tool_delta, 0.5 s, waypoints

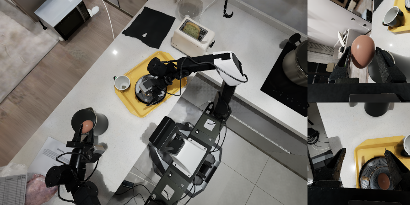R -41 700 180, -63 65 -42, -51 6 86, 70. L -270 606 31, 4 20 98, 47 86 -19, 44. Camera 911, 0 98 22, 100 0 0

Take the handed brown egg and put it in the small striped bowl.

R550489514508542512501 L572565561496525545493
